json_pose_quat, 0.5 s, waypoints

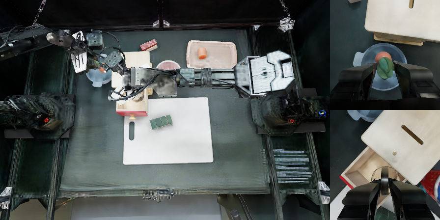R 60 100 152, 25 22 -94, 68 -73 1, 10. L 189 253 114, 8 -36 -93, -99 -17 -2, 28. Camera -185 -16 793, 25 1 -97, -2 -100 -1
{"right": {"position": [0.060, 0.100, 0.152], "rotation": [0.056, -0.917, -0.362, -0.157], "gripper": 0.010}, "left": {"position": [0.189, 0.253, 0.114], "rotation": [0.114, 0.750, -0.634, 0.149], "gripper": 0.028}}

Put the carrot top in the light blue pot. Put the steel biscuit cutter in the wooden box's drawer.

{"right": {"position": [0.058, 0.102, 0.103], "rotation": [0.069, -0.917, -0.358, -0.162], "gripper": 0.000}, "left": {"position": [0.188, 0.247, 0.069], "rotation": [0.115, 0.757, -0.630, 0.130], "gripper": 0.017}}
